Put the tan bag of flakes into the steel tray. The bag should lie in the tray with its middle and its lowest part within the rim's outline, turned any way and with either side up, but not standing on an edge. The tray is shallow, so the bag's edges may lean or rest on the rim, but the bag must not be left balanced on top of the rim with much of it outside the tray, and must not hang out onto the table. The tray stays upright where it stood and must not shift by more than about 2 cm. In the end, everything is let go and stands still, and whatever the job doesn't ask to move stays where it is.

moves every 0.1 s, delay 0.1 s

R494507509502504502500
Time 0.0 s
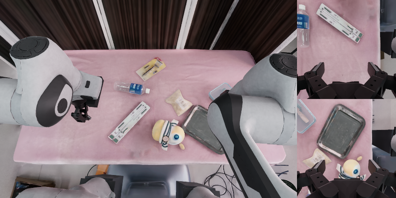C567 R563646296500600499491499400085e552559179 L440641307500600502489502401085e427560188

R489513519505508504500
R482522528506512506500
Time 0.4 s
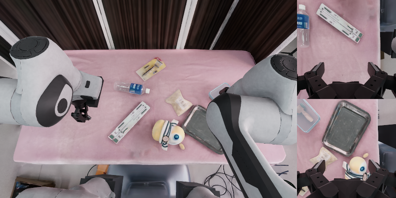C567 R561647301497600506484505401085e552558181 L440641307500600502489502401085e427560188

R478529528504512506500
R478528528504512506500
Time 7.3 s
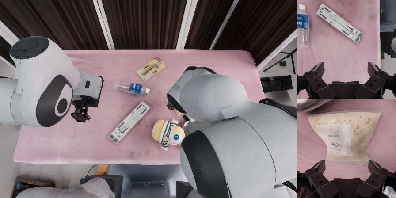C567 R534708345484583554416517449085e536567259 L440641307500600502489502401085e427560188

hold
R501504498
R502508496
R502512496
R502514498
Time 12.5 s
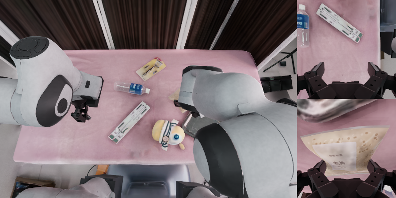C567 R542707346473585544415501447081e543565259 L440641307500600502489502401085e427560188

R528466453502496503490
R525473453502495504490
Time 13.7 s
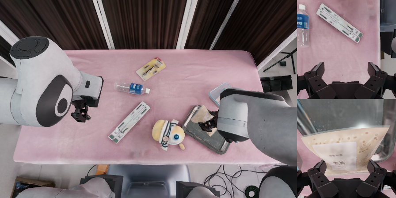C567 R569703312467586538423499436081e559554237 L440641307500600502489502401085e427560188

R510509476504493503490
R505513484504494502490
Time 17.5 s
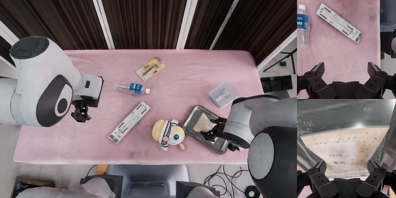C567 R572714305462584539429500429081e561559249 L440641307500600502489502401085e427560188

R500497497
R500495496
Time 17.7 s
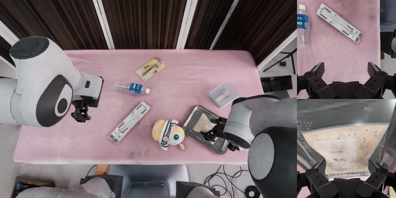C567 R572714305461584539429500429085e561558248 L440641307500600502489502401085e427560188

R500493494
R500488493
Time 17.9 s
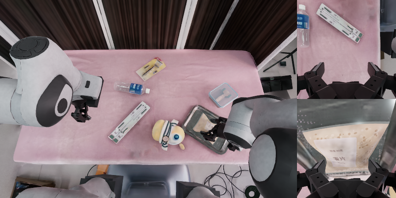C567 R572714305461583539429501429085e561558248 L440641307500600502489502401085e427560188

R501483493
R502473492
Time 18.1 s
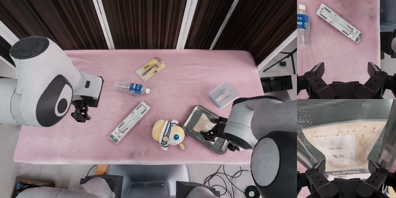C567 R572712305461583540429501429085e561557246 L440641307500600502489502401085e427560188

R503465492
R502454491
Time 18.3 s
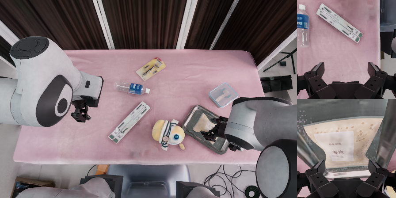C567 R572709305461583539430500429085e561556242 L440641307500600502489502401085e427560188

R501447489
R500447488
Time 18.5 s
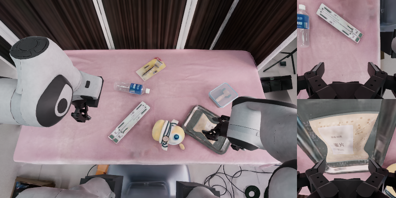C567 R572704305461584538430500428085e562554234 L440641307500600502489502401085e427560188

R499450487
R499466488
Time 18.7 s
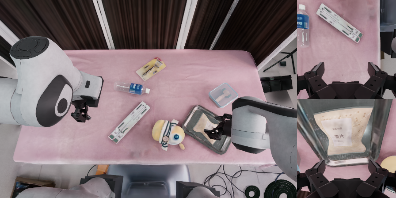C567 R572696304460584537430499428085e563552222 L440641307500600502489502401085e427560188

R499481490
R500493492
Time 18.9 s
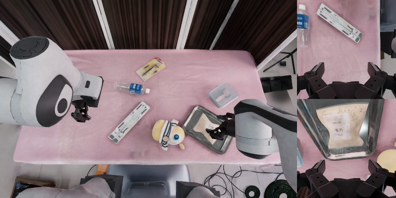C567 R572690303460583539430500429085e563551213 L440641307500600502489502401085e427560188

R501501493498500498500
R502504495497500498500
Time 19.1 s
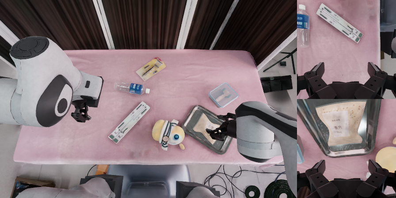C567 R571689302460582541429500429085e563552209 L440641307500600502489502401085e427560188

R503504496497500497500
R502503497497500498500
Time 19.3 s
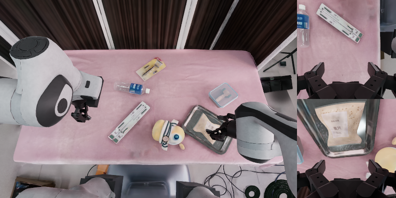C567 R571689302460582540430500429085e563552209 L440641307500600502489502401085e427560188

R501502498
hold
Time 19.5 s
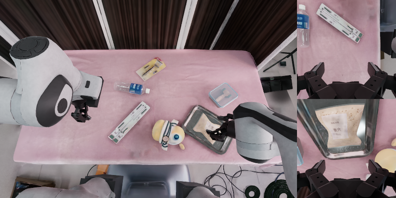C567 R572689301461583539430500429085e563552209 L440641307500600502489502401085e427560188

hold
hold
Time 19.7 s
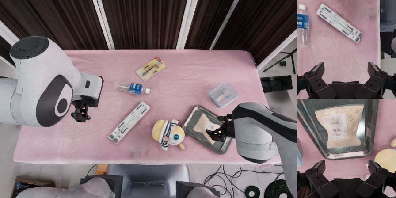C567 R572689301461584538430500429085e563552209 L440641307500600502489502401085e427560188

hold
hold
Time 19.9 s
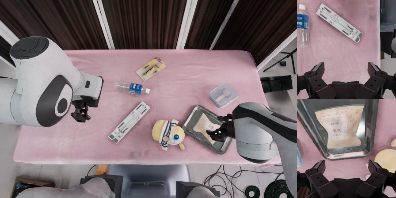C567 R572689301461584538429500429085e563552209 L440641307500600502489502401085e427560188

hold
hold
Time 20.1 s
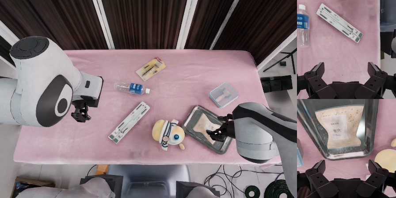C567 R572689301461584538429500429085e563552209 L440641307500600502489502401085e427560188

hold
hold
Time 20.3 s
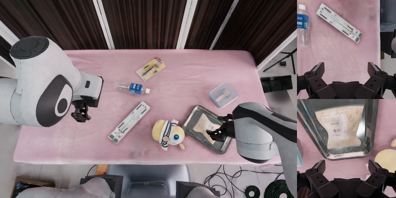C567 R572689301461584538429500429085e563552209 L440641307500600502489502401085e427560188

hold
hold
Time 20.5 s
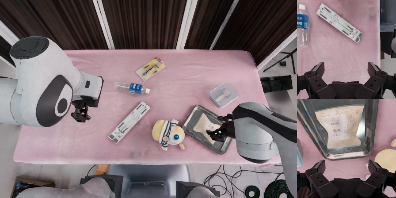C567 R572689301461584538429500429085e563552209 L440641307500600502489502401085e427560188

hold
hold
